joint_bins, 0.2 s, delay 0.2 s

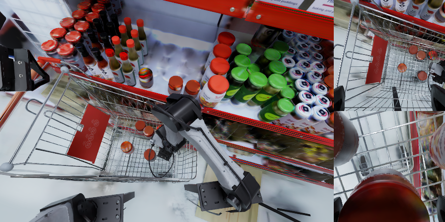R joints 36 162 53 31 -3 -27, 237 -48 -282, 13 17 -98, 89 -46 4, 91. L joints 11 76 99 -83 6 12, 276 265 319, 49 -1 -87, -5 -100 -1, 87. Camera 56 6 562, 44 -10 -89, -11 -99 5

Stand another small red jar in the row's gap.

128 126 126 129 127 128 105 128 128 128 128 128 128 225
